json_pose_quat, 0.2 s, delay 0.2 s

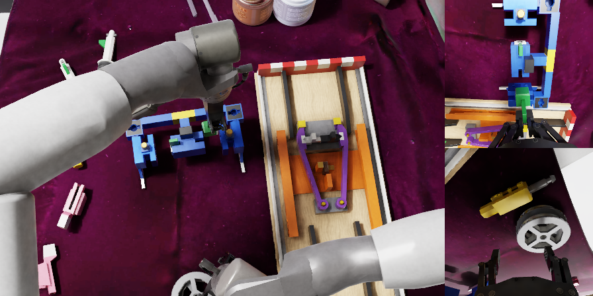R 228 34 76, 12 22 -97, -88 47 0, 63. L 491 49 166, 0 0 -100, 96 28 0, 6. Camera 126 13 1113, 32 2 -95, 6 -100 0
{"right": {"position": [0.228, 0.034, 0.076], "rotation": [0.111, -0.508, 0.852, 0.064], "gripper": 0.063}, "left": {"position": [0.491, 0.049, 0.166], "rotation": [0.002, -0.600, -0.800, 0.000], "gripper": 0.006}}

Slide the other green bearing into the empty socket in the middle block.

{"right": {"gripper": 0.064}, "left": {"position": [0.491, 0.046, 0.147], "rotation": [0.001, -0.611, -0.792, 0.000], "gripper": 0.000}}
